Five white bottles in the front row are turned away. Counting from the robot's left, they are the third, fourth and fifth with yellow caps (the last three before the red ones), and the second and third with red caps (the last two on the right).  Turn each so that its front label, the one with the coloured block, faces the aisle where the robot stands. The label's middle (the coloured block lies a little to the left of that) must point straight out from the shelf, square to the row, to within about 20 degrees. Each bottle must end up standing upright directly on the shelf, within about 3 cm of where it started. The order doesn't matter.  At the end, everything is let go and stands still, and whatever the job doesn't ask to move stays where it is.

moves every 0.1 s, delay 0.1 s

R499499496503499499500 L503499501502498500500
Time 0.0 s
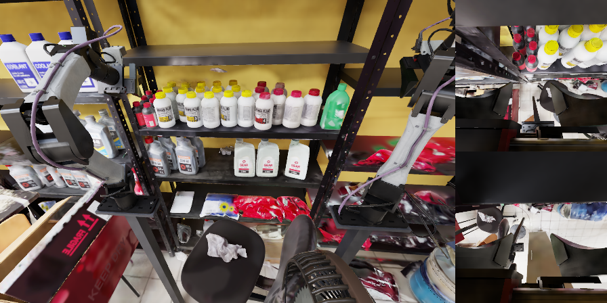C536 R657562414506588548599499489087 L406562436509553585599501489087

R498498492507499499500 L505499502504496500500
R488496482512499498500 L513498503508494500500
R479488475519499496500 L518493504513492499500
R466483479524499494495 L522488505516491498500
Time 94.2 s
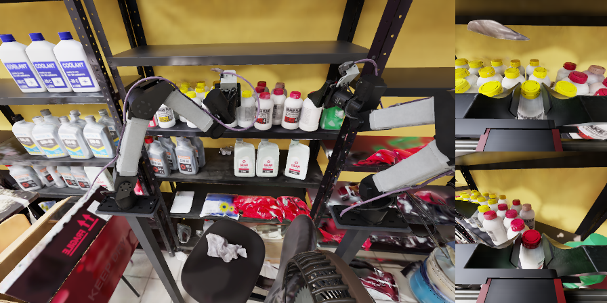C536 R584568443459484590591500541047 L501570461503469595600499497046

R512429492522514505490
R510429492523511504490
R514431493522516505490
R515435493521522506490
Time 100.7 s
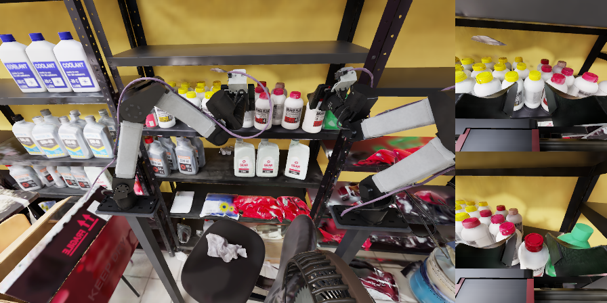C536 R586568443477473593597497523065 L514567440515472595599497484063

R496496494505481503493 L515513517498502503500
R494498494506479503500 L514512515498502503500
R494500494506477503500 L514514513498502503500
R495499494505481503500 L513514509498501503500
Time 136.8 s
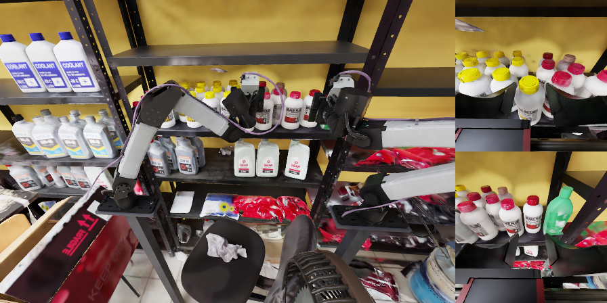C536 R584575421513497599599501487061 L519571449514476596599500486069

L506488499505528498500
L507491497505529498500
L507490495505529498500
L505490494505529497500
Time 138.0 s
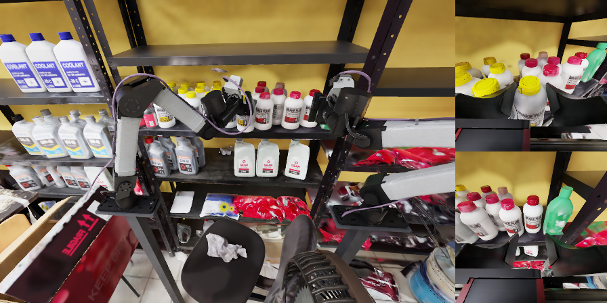C536 R584575421513497599599501487061 L521574450555472579582503443070

L494484495502504495500
L495485495502503496500
L495488498502501496500
L497494500
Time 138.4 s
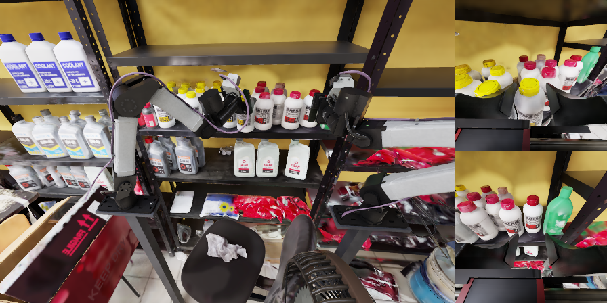C536 R584575421513497599599501487061 L520570448557468576580500440070

L498501501
L499503501
L500503501499499501460
L500503501499499501460
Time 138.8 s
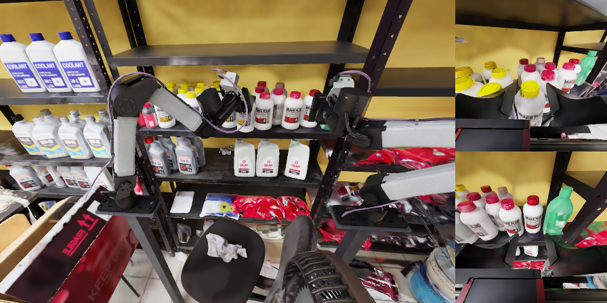C536 R584575421513497599599501487061 L520569448557468576580500440055

L500503501499499501474
L500503501499499501482
L500503501499499501482
L500503501499499501482
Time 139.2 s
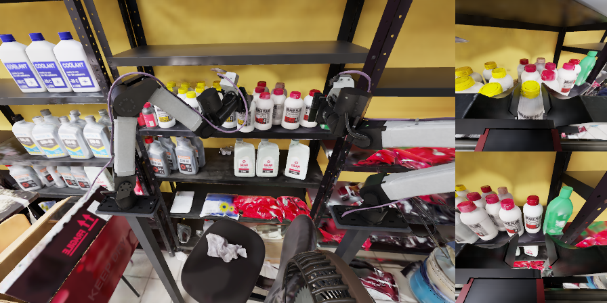C536 R584575421513497599599501487061 L520569448556468576580499440047

L500503501
L500503501
L500503501
L500503501
L501503500
L501503500
L501502500
L501502500
L501502500
L501502500
L501502500
L501502500
L501502500
L501502501500500502514
L500502501500500502508
L500502501500500501506
L500495499
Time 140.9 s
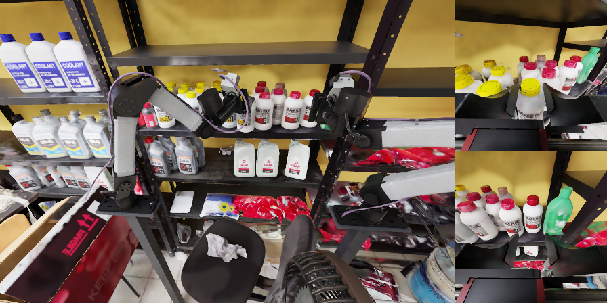C536 R584575421513497599599501487061 L520572448557472577580501441055

L499492499502500497500
L499492499502500497500
L499492499502500497500
L500493500502500497500
L500495501502500497500
L501497502
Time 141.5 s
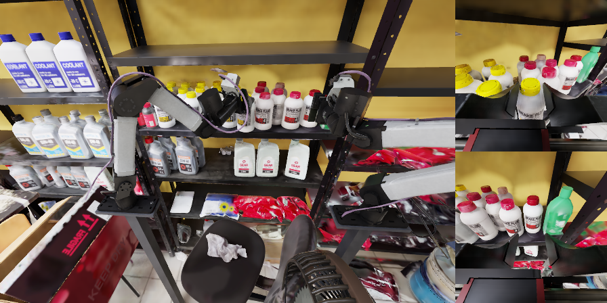C536 R584575421513497599599501487061 L520571448557470577580501441055

L502499502
L502501502
L502501502
L502502502500500500473
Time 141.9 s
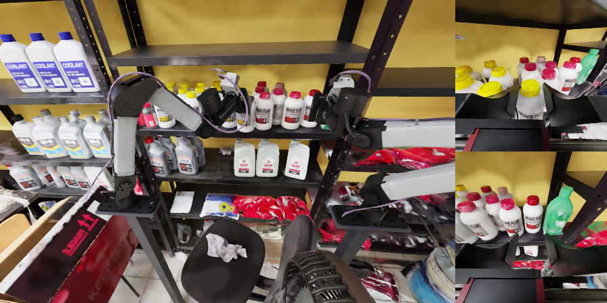C536 R584575421513497599599501487061 L520570448557469576580500441055

L503503502500500500473
L503503502500501500482
L503502502500501500482
L502503502500500500482
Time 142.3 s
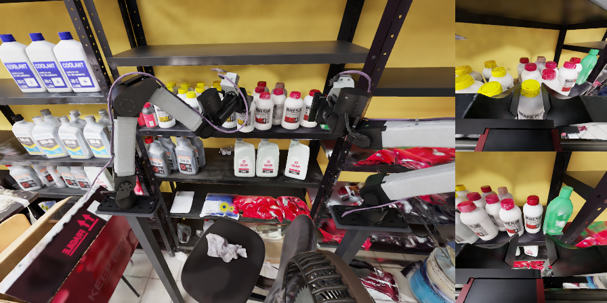C536 R584575421513497599599501487061 L520570448556469577581500441047

L501503502
L501503502
L501503501
L501503501
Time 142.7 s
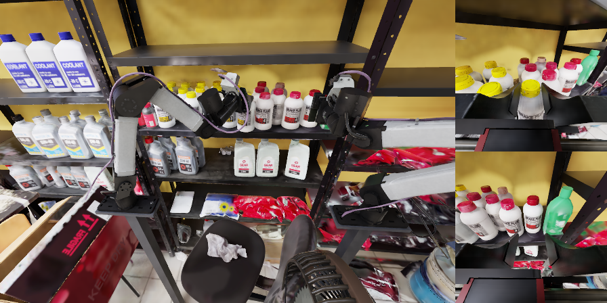C536 R584575421513497599599501487061 L520570449556468577581500441047

L500503501
L500503501
L500503501
L500503501
L500503501
L500503500
L500503500
L500503500
L501503500
L498486498503501496490
L496469496506501491490
L493453494508502487490
L490437492511502483490
L488427490512502482490
L488428490512501482490
L488429490512501482490
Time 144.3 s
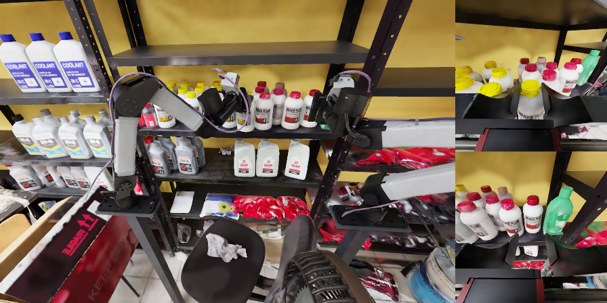C536 R584575421513497599599501487061 L520570449556469577581500441047

L488429489512502481490
L488429489512501481490
L488429489512501481490
L488429489512501481490
L485421488513501480490
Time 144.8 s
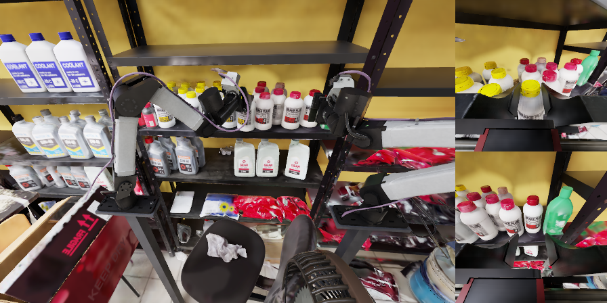C536 R584575421513497599599501487061 L521568450556468576581499441047

L484426487512501481490
L484435488510499483490
L485446490508497486490
L486459494506493488490
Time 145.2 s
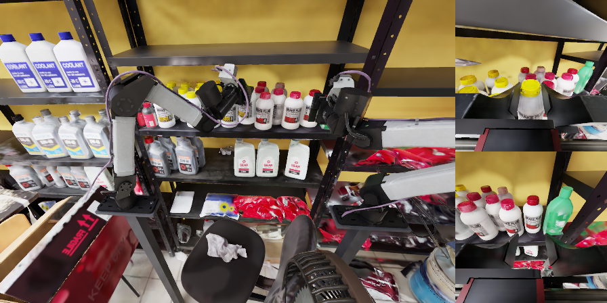C536 R584575421513497599599501487061 L519560449553462576581497442047

L486466495504490489490
L487471500502486490490
L490479502501484492490
L494486505500483494490
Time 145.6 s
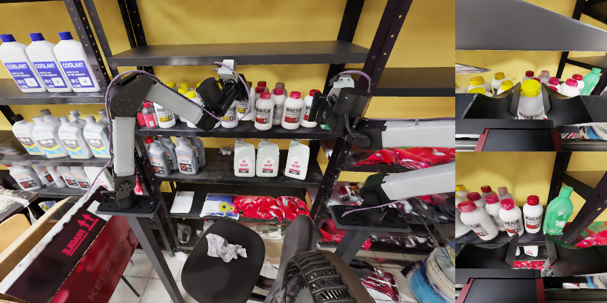C536 R584575421513497599599501487061 L517554452541459581588493452047

L499498509499483496490
L502509511498482499490
L503514510498482500490
L503511507499484499490
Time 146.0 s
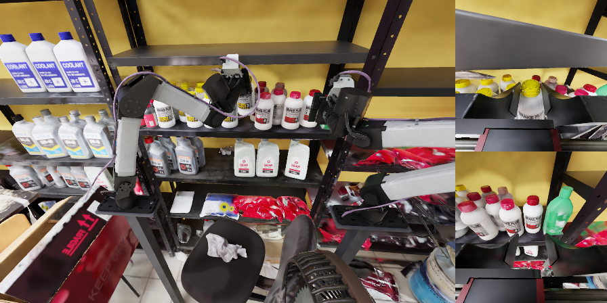C536 R584575421513497599599501487061 L518556457527462589595494468047

L502506504501486498490
L501502500502489497490
L502500496503493497490
L504510494502496499490
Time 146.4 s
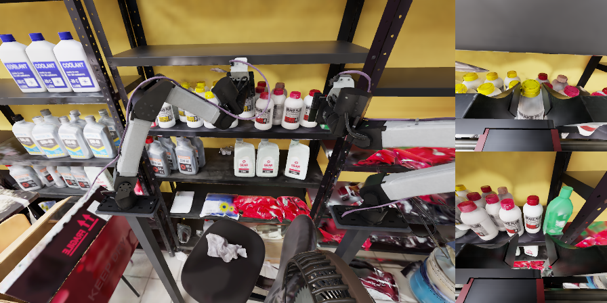C536 R584575421513497599599501487061 L518558460518463591598494479047

L506522495500498501490
L507531496499499503490
L507537497498499504490
L506539496498499505490
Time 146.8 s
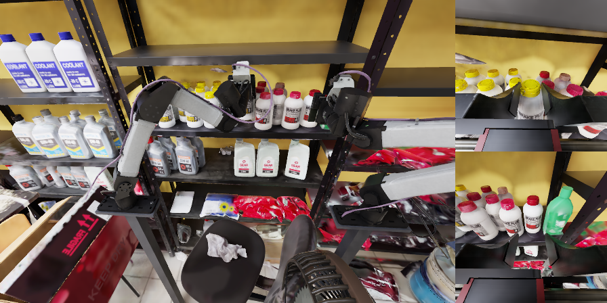C536 R584575421513497599599501487061 L519563460516465592598496482047

L506540495498500505490
L504525493499501504490
L503511492
L503505491501502501514
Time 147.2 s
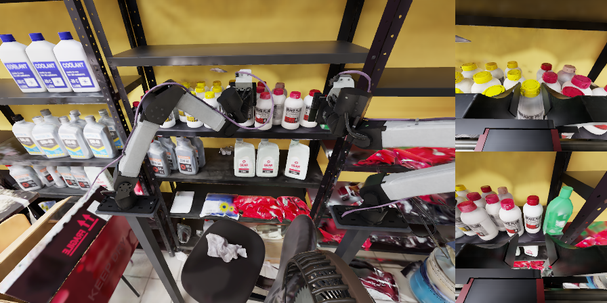C536 R584575421513497599599501487061 L519569461515467593599498483048

L503505491501502501511
L503505491501501501509
L504511493499501505500
L506517494497501508500
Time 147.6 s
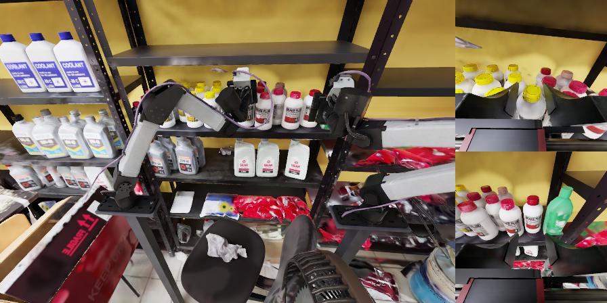C536 R584575421513497599599501487061 L518565460513463592598492483058

L506519495497501509500
L503519491497500508500
L499518487497500507500
L495517478497499505500
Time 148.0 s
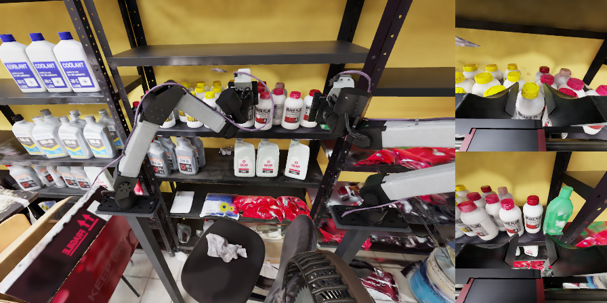C536 R584575421513497599599501487061 L520568457517464592598497481058

L491513470497498502500
L487513463494497500504
L484516461491496500500
L483515470491495500500
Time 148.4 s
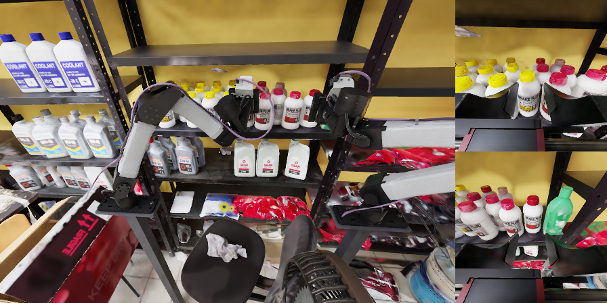C536 R584575421513497599599501487061 L519572443521469593598500478061

L483518473491494500500
L484521476491494500500
L486524477491495501500
L488519484492496501500
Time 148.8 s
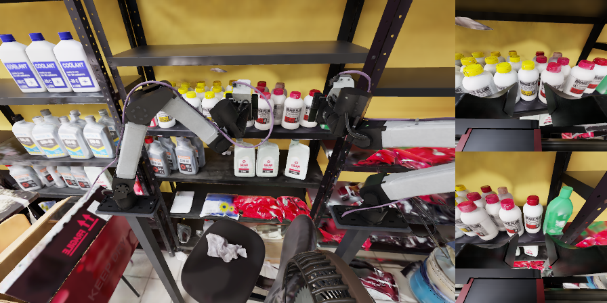C536 R584575421513497599599501487061 L517575435520474594598500479061

L488516488493496500500
L489516490494496500500
L491518489494496501500
L493519490494497502500
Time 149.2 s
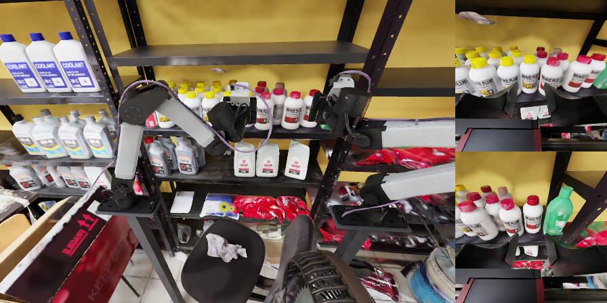C536 R584575421513497599599501487061 L515576430520478595598499479061

L493517492494497501500
L493515496495496501500
L494515496495497501505
L494516495496497502505
